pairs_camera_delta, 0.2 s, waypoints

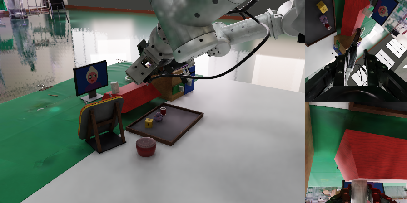R -60 -99 1177, -79 35 50, -40 32 -86, 31. L -4 -107 821, -13 8 99, -72 -70 -4, 30. Camera 501, 0 -91 -40

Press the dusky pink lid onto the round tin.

R: position x=+1 y=+16 z=+7 rotation rx=+4.4 ry=-2.0 rz=+6.1 grip=-31 | L: position x=-5 y=-31 z=-4 rotation rx=+6.9 ry=+7.3 rz=+9.5 grip=+1
